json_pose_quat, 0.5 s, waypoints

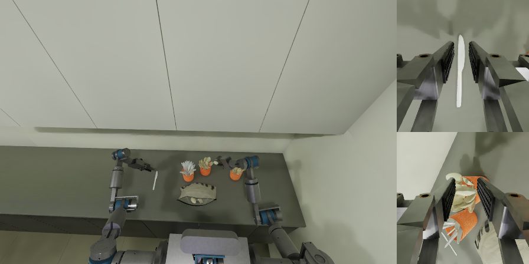R 638 -78 209, 52 31 -80, -60 -53 -60, 30. L 632 445 72, 24 -39 -89, 7 -91 41, 21. Camera -41 18 1283, 67 4 -74, 5 -100 -1
{"right": {"position": [0.638, -0.078, 0.209], "rotation": [0.266, -0.857, 0.406, -0.175], "gripper": 0.030}, "left": {"position": [0.632, 0.445, 0.072], "rotation": [0.206, 0.971, 0.060, 0.109], "gripper": 0.021}}

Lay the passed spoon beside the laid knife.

{"right": {"position": [0.583, -0.132, 0.289], "rotation": [0.314, -0.835, 0.392, -0.224], "gripper": 0.023}, "left": {"position": [0.633, 0.445, 0.072], "gripper": 0.022}}
